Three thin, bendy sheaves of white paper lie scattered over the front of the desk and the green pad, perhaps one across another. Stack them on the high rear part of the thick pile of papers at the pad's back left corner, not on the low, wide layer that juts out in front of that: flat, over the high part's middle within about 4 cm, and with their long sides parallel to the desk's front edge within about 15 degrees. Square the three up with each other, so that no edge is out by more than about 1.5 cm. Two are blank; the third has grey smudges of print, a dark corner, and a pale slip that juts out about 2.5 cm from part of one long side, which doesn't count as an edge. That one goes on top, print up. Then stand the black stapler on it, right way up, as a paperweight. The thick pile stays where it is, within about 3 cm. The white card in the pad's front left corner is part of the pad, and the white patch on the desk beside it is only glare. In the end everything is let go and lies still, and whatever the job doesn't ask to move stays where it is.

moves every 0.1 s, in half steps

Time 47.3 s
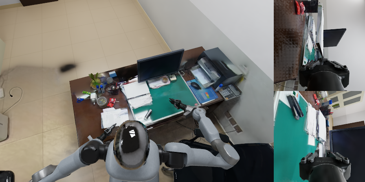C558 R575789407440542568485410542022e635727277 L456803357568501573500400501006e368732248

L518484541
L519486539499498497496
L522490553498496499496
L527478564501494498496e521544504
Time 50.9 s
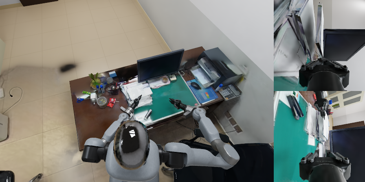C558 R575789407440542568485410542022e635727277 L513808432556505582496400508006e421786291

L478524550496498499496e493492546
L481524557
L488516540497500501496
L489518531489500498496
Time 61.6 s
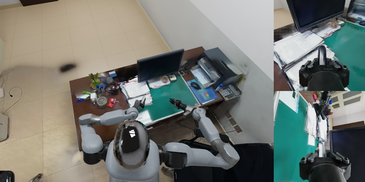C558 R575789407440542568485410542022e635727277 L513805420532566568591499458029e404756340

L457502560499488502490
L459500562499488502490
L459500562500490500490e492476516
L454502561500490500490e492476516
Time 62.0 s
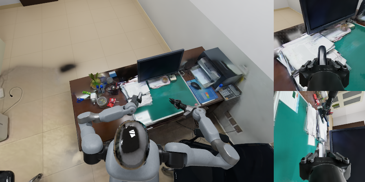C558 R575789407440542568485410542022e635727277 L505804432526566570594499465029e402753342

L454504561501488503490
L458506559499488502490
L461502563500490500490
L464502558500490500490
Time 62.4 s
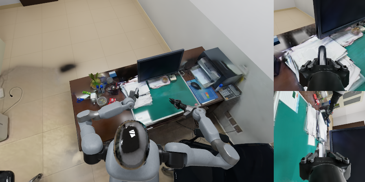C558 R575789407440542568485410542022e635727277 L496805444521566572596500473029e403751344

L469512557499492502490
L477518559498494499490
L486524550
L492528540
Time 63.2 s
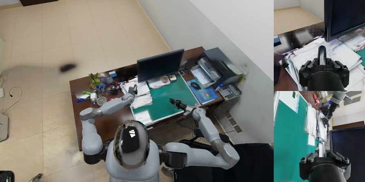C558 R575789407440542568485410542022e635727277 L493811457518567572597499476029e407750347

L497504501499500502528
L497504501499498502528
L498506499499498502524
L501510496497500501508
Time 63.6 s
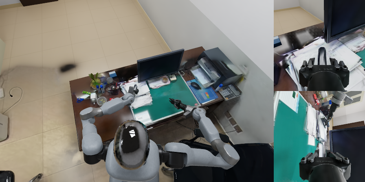C558 R575789407440542568485410542022e635727277 L493810458518566573597499477055e408749348

L498508496
L498506496
L497504498
L498504499
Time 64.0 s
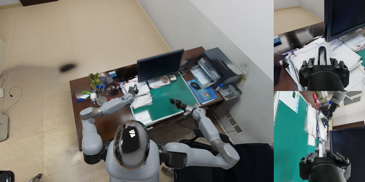C558 R575789407440542568485410542022e635727277 L493811457518567572597499477056e407749348

L497480483
L492454468
L498436460505502496500
L499434454509502497500
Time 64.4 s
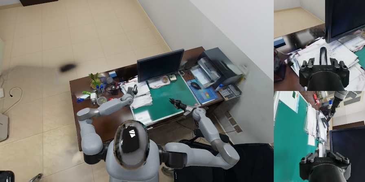C558 R575789407440542568485410542022e635727277 L490803451517566573597500478056e402748345

L497440440512502496500
L498438431516502494500
L493440423519502493500
L495440417522504493500
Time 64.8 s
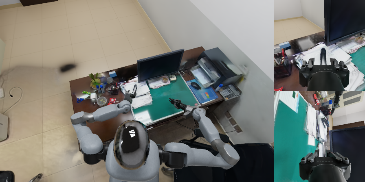C558 R575789407440542568485410542022e635727277 L487791438518555581598500478056e393748339

L501468445512504496500
L508490477e496510488
L503494499e503510495
L503494499
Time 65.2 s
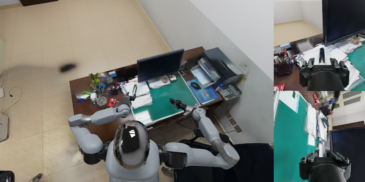C558 R575789407440542568485410542022e635727277 L487789433520553582597500477056e389749335

L504494501
L503494502
L502496501
L501496503
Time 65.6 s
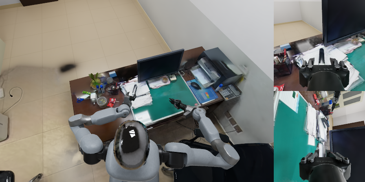C558 R575789407440542568485410542022e635727277 L487788433520553583597500477056e390749335

hold
hold
hold
hold
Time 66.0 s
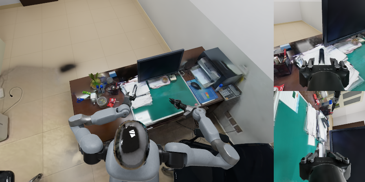C558 R575789407440542568485410542022e635727277 L487788433520553583597500477056e390749335

hold
hold
hold
hold
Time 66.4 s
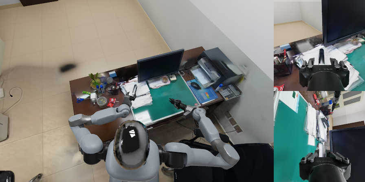C558 R575789407440542568485410542022e635727277 L487788433520553583597500476056e390749335

hold
hold
hold
hold
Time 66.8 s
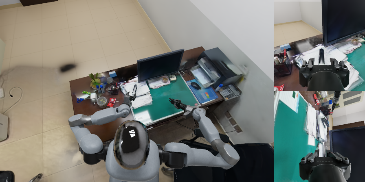C558 R575789407440542568485410542022e635727277 L487788433520553583597500476056e390749335

done
